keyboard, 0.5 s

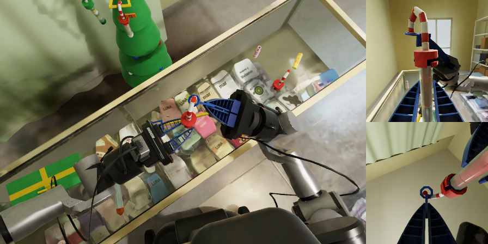R 61 561 186, -76 -65 5, -28 26 -92, 4. L 10 645 159, 86 -18 48, 49 0 -87, 22. Camera 910, 0 97 25, 100 0 0

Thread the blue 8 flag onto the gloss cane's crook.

R> r6 i2 e1 x4 L> x22
